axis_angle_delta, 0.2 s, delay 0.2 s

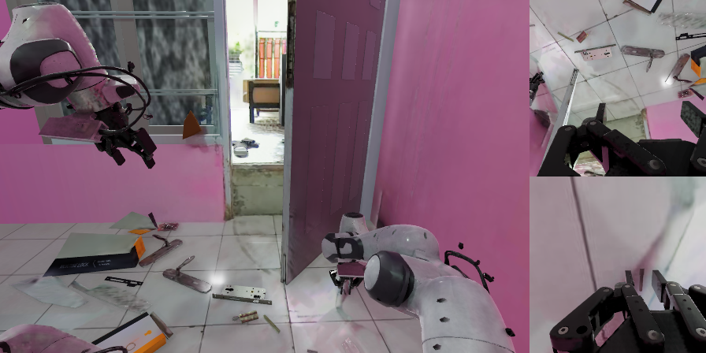R 759 -141 13, 2 0 -100, -27 96 -1, 28. L 321 385 610, 44 0 -90, -1 100 0, 88. Camera -187 -122 798, 90 31 -32, 32 -95 0

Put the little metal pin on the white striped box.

right position: 0.1 0.0 -0.3; rotation: 0.58 -0.81 0.01 0.4; gripper: 0.0
